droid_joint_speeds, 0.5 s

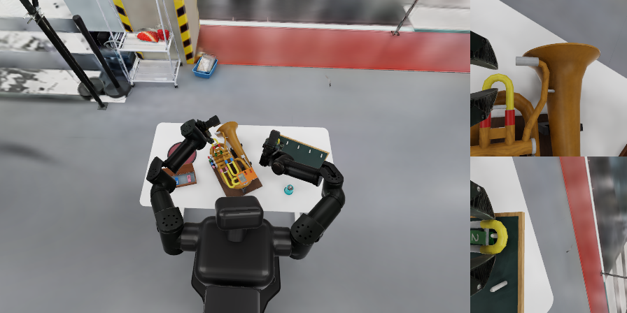R joints -79 -43 100 -101 -110 -10 -75, 619 -208 183, 75 -30 -59, -37 -93 0, 45. L joints -65 29 -57 -76 -3 60 -59, 642 180 152, 33 -24 -91, -86 -48 -19, 28. Camera -147 -10 1415, 47 3 -88, 5 -100 -1

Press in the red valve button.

[0.00, 0.00, 0.00, -0.01, 0.00, 0.00, 0.01, 0.43, 0.00, 0.00, 0.00, 0.00, 0.00, 0.00, 0.00, 0.72]
